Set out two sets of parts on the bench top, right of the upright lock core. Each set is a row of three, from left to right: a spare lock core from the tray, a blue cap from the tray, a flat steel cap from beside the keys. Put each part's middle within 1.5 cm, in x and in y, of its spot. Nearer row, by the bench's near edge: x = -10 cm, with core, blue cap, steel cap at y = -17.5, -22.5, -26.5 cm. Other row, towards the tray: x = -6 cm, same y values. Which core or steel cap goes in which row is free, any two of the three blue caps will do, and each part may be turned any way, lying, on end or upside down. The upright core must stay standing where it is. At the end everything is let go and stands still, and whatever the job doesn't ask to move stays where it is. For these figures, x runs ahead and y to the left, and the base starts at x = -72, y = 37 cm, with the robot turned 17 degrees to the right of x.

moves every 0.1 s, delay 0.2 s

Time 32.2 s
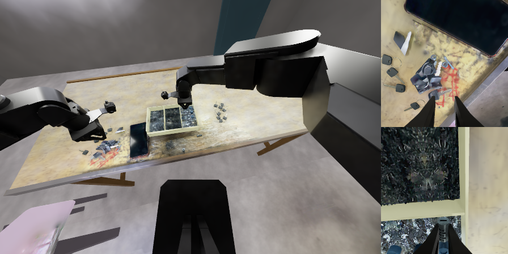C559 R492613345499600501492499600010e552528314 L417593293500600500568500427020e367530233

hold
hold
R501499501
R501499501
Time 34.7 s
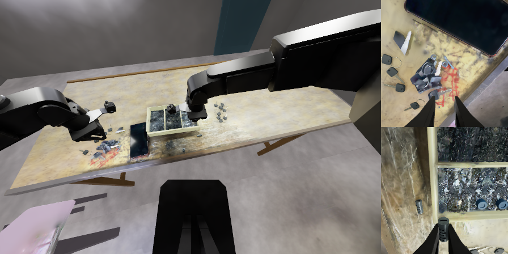C559 R505600315498600502483497599010e577520312 L417593293500600500568500427020e367530233

R509510475499496499500
R509513477500497500500
R513518471499497499500
R509515476498497499500
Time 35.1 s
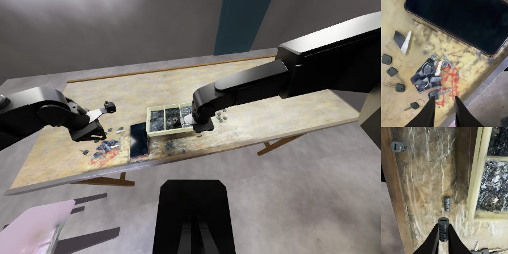C559 R510603304499600502479498598010e581521311 L417593293500600500568500427020e367530233

R503516486497498499500
R500517497
R500521497
R501520500
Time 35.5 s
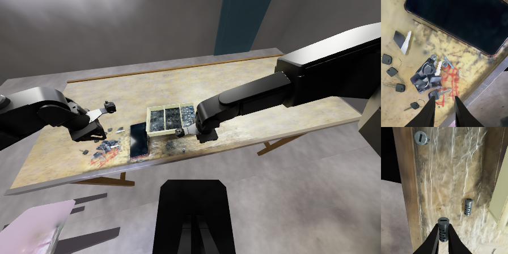C559 R513608297498600501476499597010e582525310 L417593293500600500568500427020e367530233

R500516502e499516498
R499513502e500515498
R497511500
R497508504
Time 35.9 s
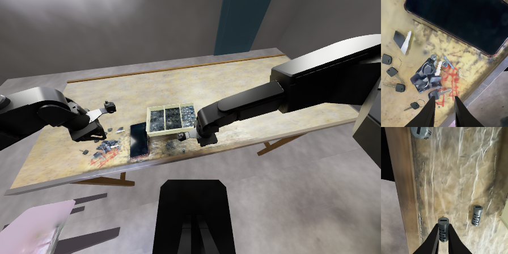C559 R514614297500600501476499597010e582529310 L417593293500600500568500427020e367530233

R498508505
R498510503
R499509502
R499506502e500508499
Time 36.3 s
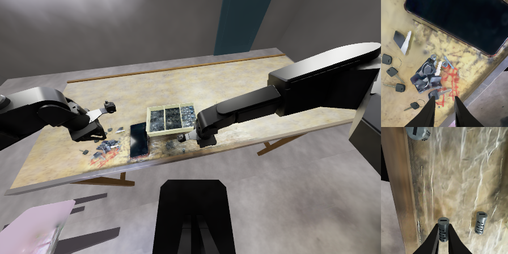C559 R514617297499600500477499597010e582532310 L417593293500600500568500427020e367530233

R499504502e500507499
R497503501
R497501504
R497501504
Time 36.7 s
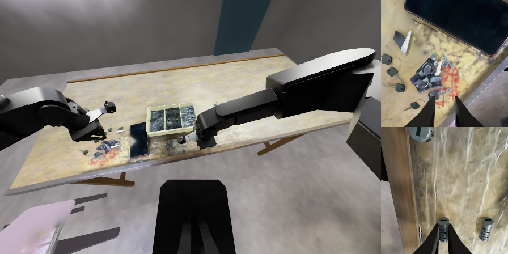C559 R513618296499600500476500597010e582534309 L417593293500600500568500427020e367530233

R499501503
hold
hold
hold
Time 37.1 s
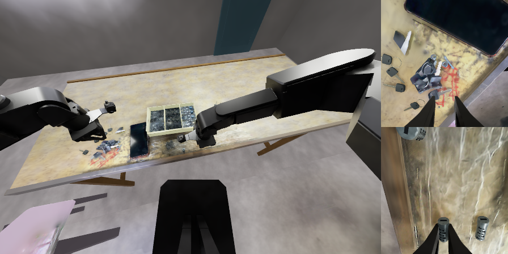C559 R513619297500600500477500597010e582534309 L417593293500600500568500427020e367530233

hold
R499500499500500500523
R499500500500500500523
R499500499500499500515
hold
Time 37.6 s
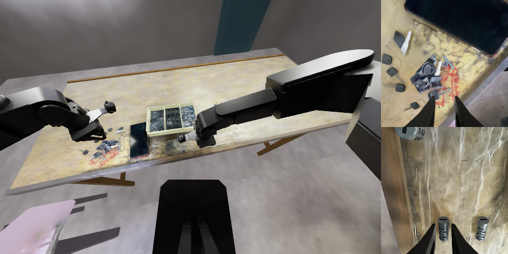C559 R513619297500600500477500597023e582535309 L417593293500600500568500427020e367530233

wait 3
R500496500
R500492500
R499481500
R499471500
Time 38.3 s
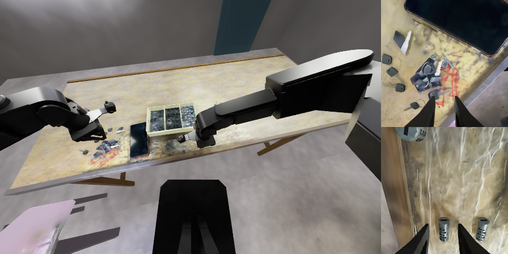C559 R513619297500600500477500597031e582534309 L417593293500600500568500427020e367530233

R496459510501501502500
R494453518500502502500
R493468531501503501500
R492486539502503501500e491478504
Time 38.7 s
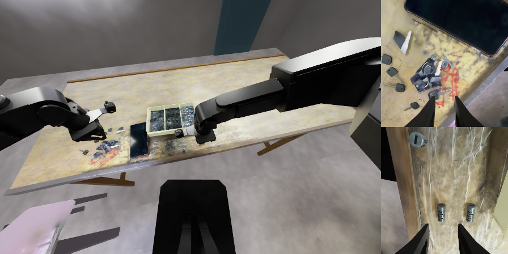C559 R512611298501600499478501597031e583529310 L417593293500600500568500427020e367530233

R492499541501505499500e486485504
R492499541501504498500
R492498541501505499500
R493499542501506499500
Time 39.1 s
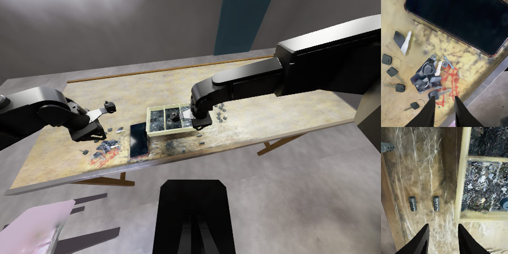C559 R508602309499600500479500598031e580521311 L417593293500600500568500427020e367530233

R491497542501505500500
R490496542501505500500
R491495539501505500500
R494495530502504501500
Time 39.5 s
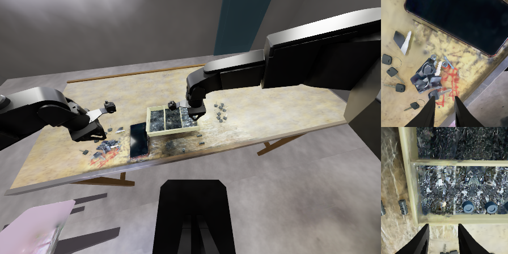C559 R504604325500600499483501599031e573520313 L417593293500600500568500427020e367530233

R497502520501503501500
R499508513
R499511510
R500513505
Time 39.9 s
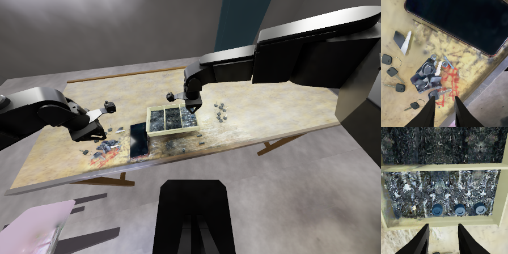C559 R502604334499600500486500599031e568520314 L417593293500600500568500427020e367530233

R501512503
R502510504
R502509504
R502510503
